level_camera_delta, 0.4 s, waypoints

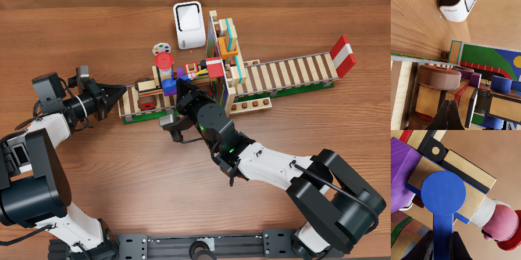R -25 721 359, -46 18 87, -49 -87 -8, 13. L -186 786 370, 78 30 55, 20 -95 23, 0. Camera 910, 1 95 31, 100 -1 0

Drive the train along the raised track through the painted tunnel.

R499497500501499502493 L511513491494500498500
